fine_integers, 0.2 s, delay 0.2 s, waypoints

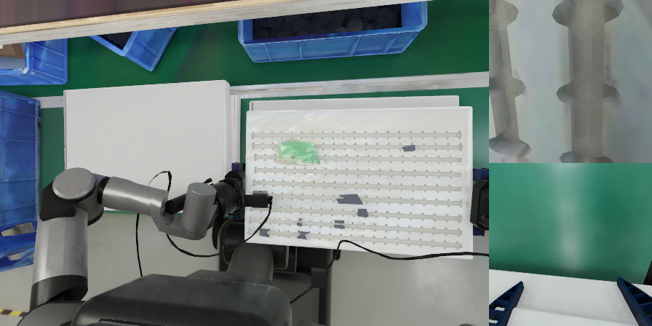R 209 -578 60, 16 17 -97, -99 1 -16, 102. L 223 -3 59, 15 -25 -96, -99 1 -16, 102. Camera 300 -198 995, -1 22 -98, 0 -98 -22
20930,-57847,5961,-20559,20571,150,10220,22323,-310,5939,21159,-21900,4393,10220

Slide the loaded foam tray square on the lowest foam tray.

21201,-56409,4325,-20391,20216,787,10220,21968,-2071,5183,20816,-21770,4740,10220
